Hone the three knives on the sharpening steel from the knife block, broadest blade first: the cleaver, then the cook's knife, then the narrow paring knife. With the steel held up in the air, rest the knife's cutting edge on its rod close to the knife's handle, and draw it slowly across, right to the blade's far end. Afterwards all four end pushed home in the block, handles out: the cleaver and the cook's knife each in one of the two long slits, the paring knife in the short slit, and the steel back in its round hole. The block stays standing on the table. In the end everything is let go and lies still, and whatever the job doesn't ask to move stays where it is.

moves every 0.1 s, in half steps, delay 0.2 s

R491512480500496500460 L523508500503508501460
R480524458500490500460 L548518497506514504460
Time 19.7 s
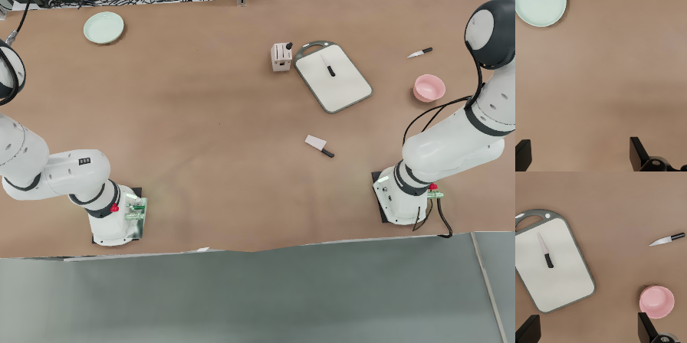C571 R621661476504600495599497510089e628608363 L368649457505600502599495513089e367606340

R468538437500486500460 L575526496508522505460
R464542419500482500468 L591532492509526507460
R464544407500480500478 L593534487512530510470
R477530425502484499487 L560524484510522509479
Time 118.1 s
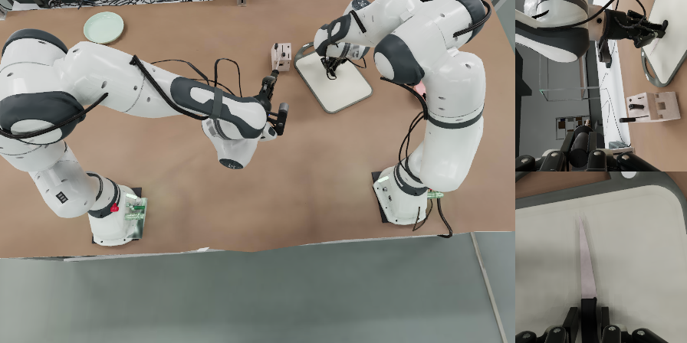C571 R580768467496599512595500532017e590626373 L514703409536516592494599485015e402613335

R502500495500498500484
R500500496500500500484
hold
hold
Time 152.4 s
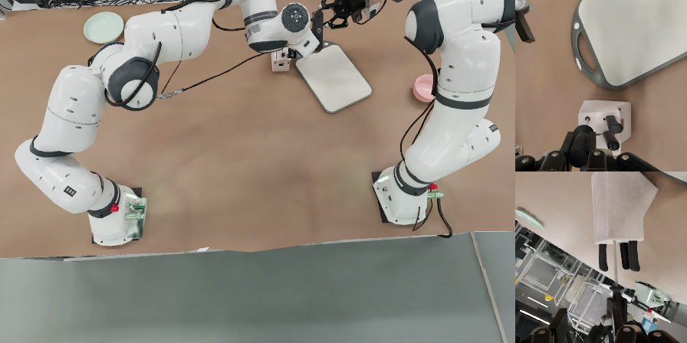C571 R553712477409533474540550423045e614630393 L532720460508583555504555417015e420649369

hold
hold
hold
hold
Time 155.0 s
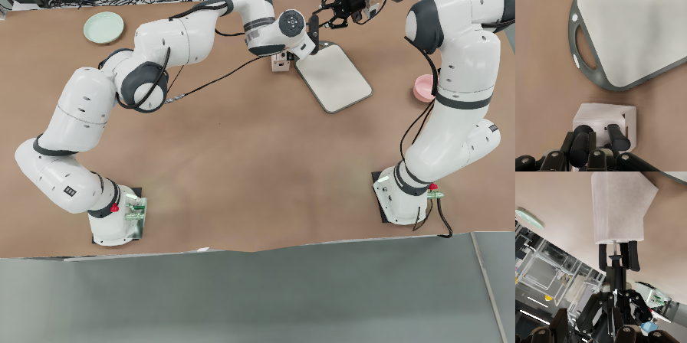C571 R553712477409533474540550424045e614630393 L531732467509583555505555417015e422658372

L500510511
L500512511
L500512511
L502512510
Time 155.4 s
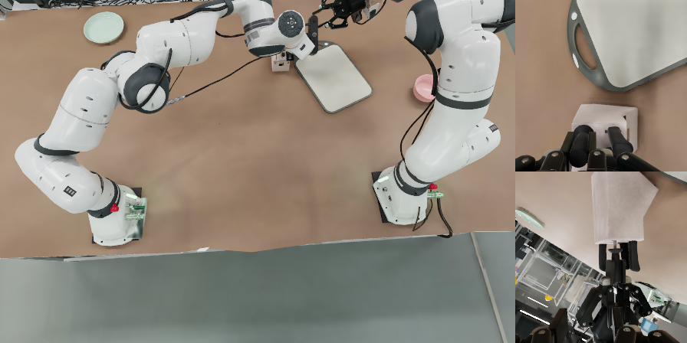C571 R553712477409533474540550424045e614630393 L531734468509583555506555417015e423660373

L501510508
L500506506
L501502504
hold
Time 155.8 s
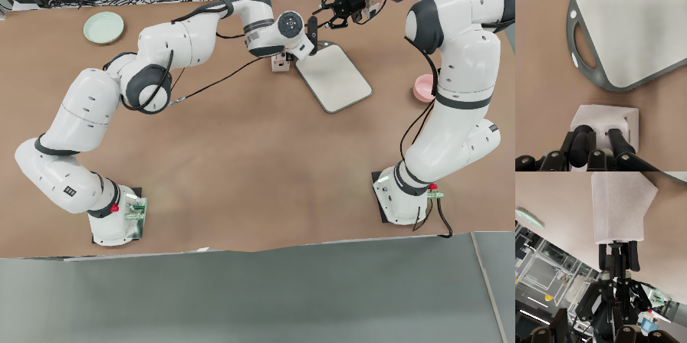C571 R553712477409533474540550424045e614630393 L531736469509583555506555416015e423661373

hold
hold
hold
hold
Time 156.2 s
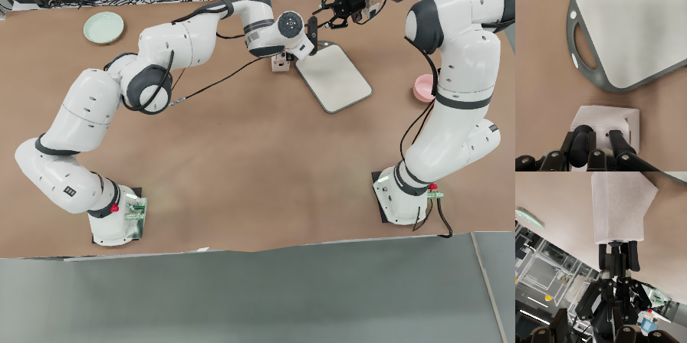C571 R553712477409533474540550424045e614630393 L531735470509583555505555417015e423662373

hold
hold
hold
hold
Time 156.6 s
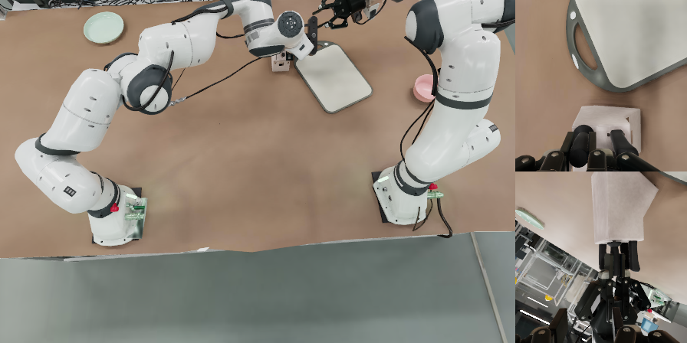C571 R553712477409533474540550423045e614630393 L531735470509583555504555417015e423662373

L499500498497500499514
L499500498497500499509
L499500498497500499509
hold
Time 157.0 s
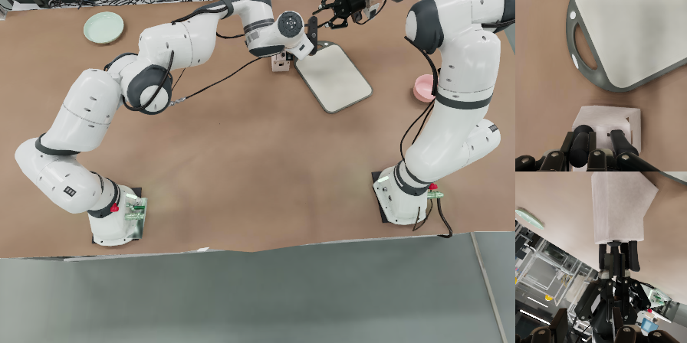C571 R553712477409533474540550423045e614630393 L531735470509583555504555417023e423662373

hold
hold
hold
hold
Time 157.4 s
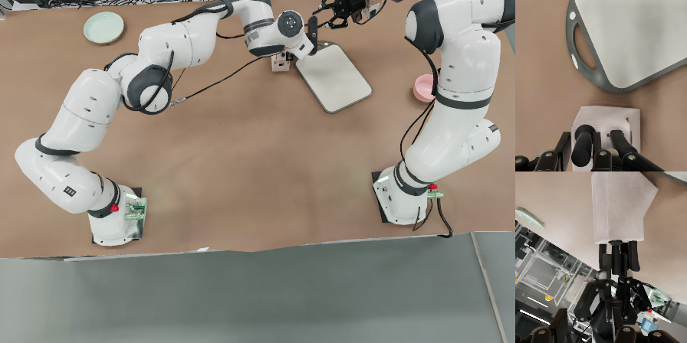C571 R553712477409533474540550423045e614630393 L531735470510583555504555416024e423662373

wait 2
L500496489
L499490481498500501500
L497478469496500501500
L494468460
L489450453497500503529
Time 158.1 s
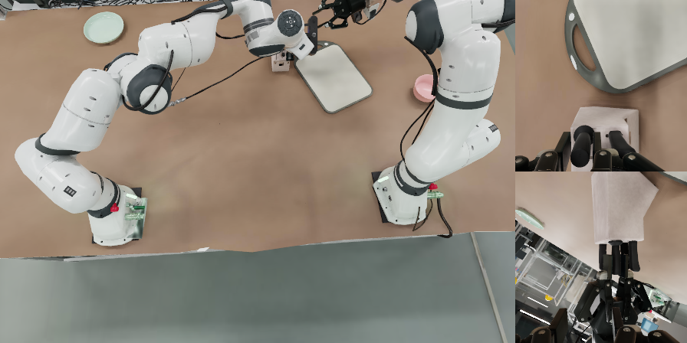C571 R553712477409533474540550423045e614630393 L532735469511584554504554416024e423661373

L483436447498498505529
L478422440498498505527
L473412433498496507517
L470416434498496507508
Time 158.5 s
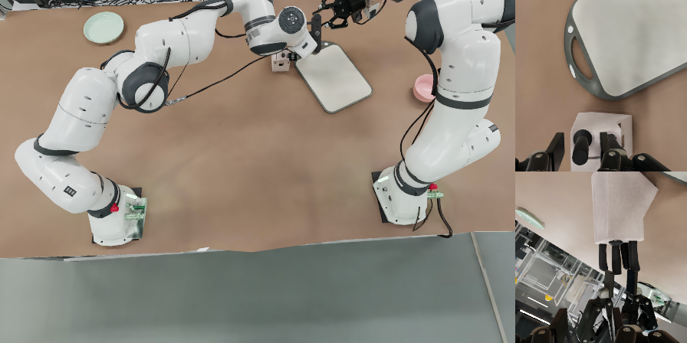C571 R553712477409533474540550423045e614630393 L535728464513584553503553415045e422656371

L467426440500494506500
L464454456500494506500
L464480471500492506500
L464498483500492506500
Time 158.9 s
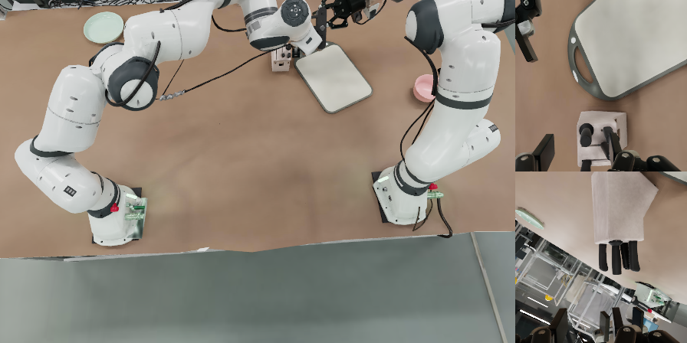C571 R553712477409533474540550423045e614630393 L536715456514584552502553415054e420648369

L468506488500492504500
L471504490500492504500
L473500491499492503500
L478496491501492502500
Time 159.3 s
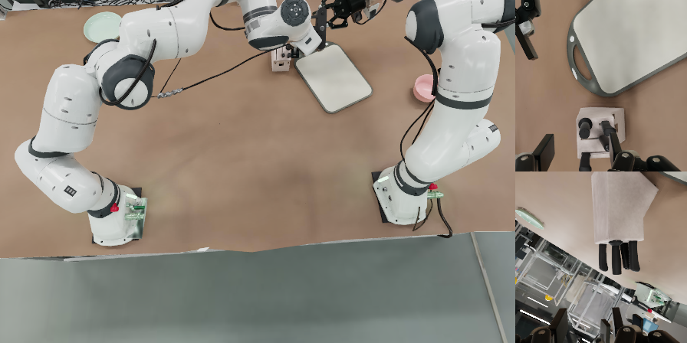C571 R553712477409533474540550423045e614630393 L534716455512584552501552415054e419645368

L483494494501494502500
L490494495
L496498500
hold
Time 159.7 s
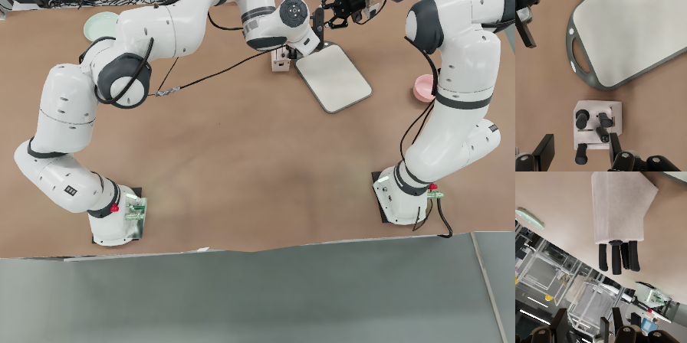C571 R553712477409533474540550423045e614630393 L531715454510585552504552415054e418643367

L503502503
L504504505
L504502505
L506502504
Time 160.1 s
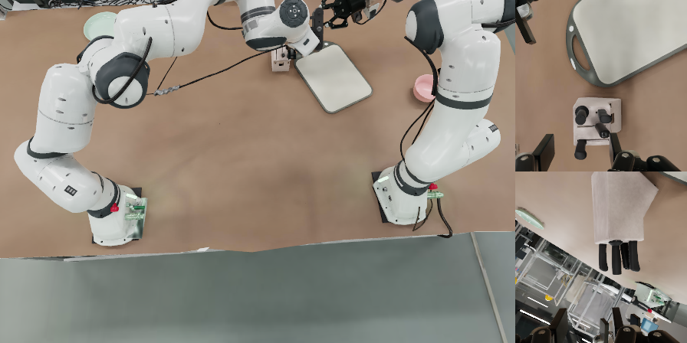C571 R553712477409533474540550423045e614630393 L530715454509585552504552415054e417643367

L506502504
L506502504
L506502504
L506502504
L506502504
L506502504
L506500504
L506500504
L505498502
L505498502
L504498500
L504498499
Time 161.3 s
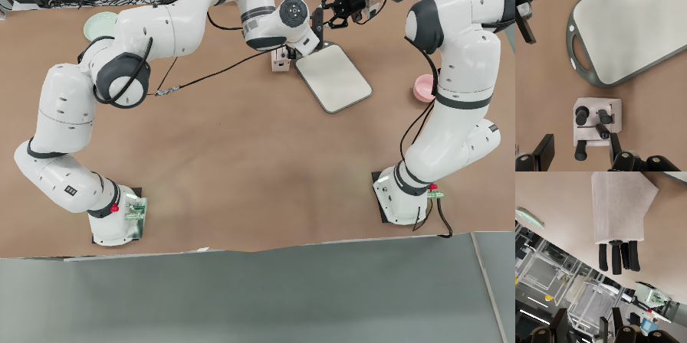C571 R553712477409533474540550424045e614630393 L531715454509585552504552415054e417643367

hold
hold
hold
hold
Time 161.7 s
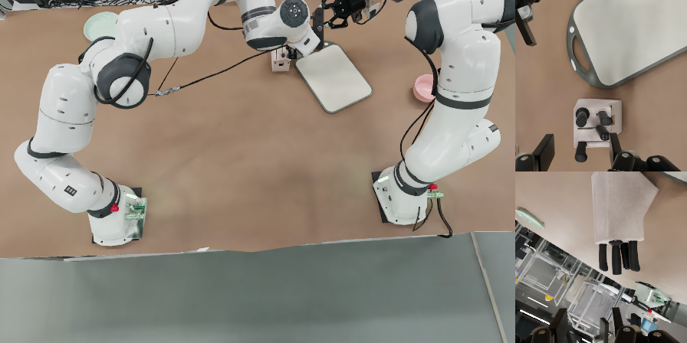C571 R553712477409533474540550424045e614630393 L531715454510585552504552415054e418643367

hold
hold
hold
hold
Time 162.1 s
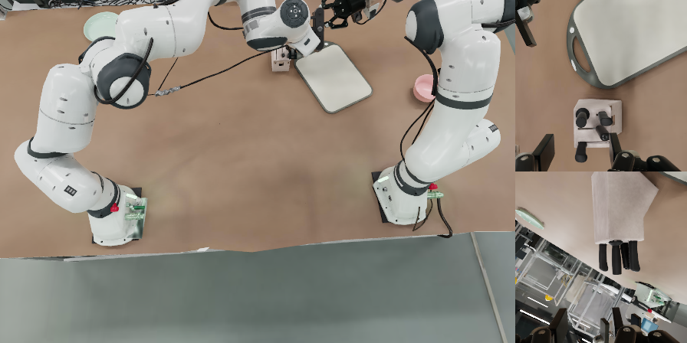C571 R553712477409533474540550424045e614630393 L531715454510585553504552415054e418643367

hold
hold
hold
hold
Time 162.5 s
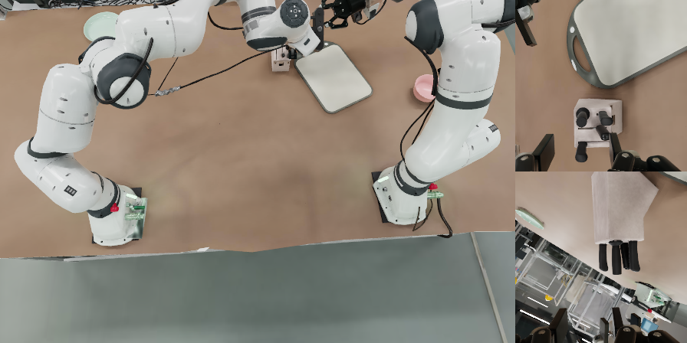C571 R553712477409533474540550424045e614630393 L531715454510585553504552415054e418643367

hold
hold
hold
hold
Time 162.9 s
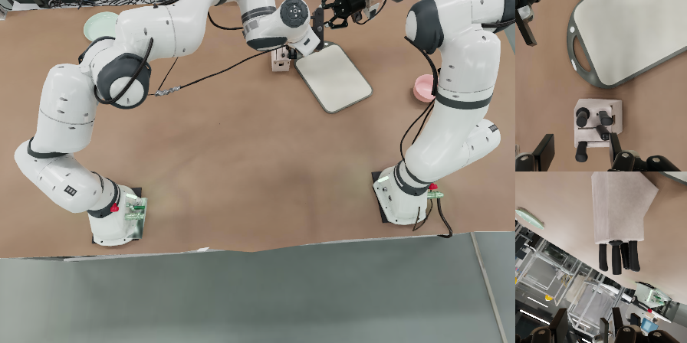C571 R553712477409533474540550424045e614630393 L531715454510585553504552415054e418643367

done
